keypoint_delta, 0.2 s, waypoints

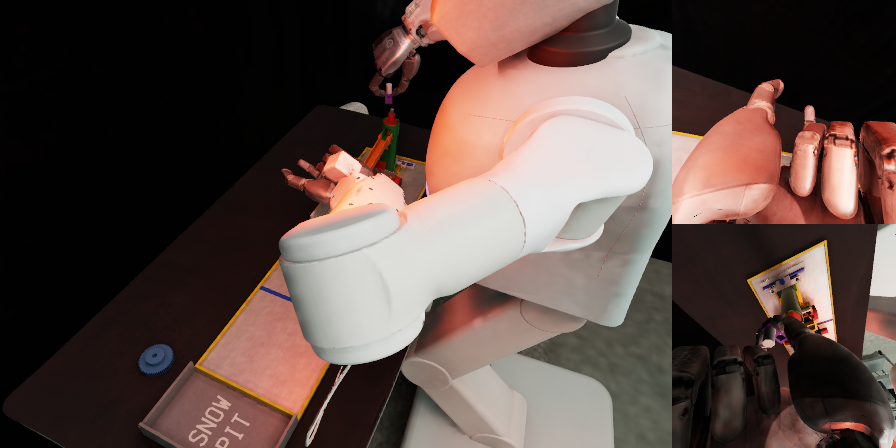R 135 545 1076, 4 97 23, 99 -1 -11, 15, tips -49 -81 194, -47 -105 195, -28 -77 96, -8 -81 90, 9 -89 81. L -76 501 698, -84 -19 51, 46 27 85, 47, tips -57 65 197, -55 122 198, -29 79 95, -10 81 92, 9 87 82. Camera 765, 0 68 73, 100 0 0

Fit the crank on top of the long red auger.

R512499488507501487477503489m500500500 L500500500501501504497499496t500500500i500499500r500500500l500500500
